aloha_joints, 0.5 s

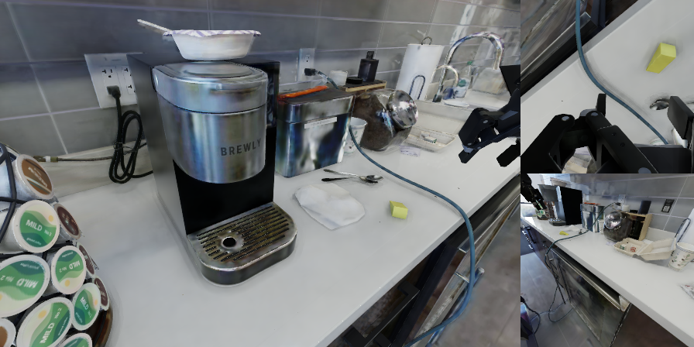R joints -20 -29 35 -150 -4 142 58, 458 65 181, 31 -24 -92, 66 75 3, 62. Camera 352 625 377, 71 -49 -50, -56 -83 2
[-0.343, -0.502, 0.604, -2.621, -0.078, 2.474, 1.016, 0.71]

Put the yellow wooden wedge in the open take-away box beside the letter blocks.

[-0.708, 0.152, 1.080, -2.288, -0.834, 2.296, 1.936, 0.69]
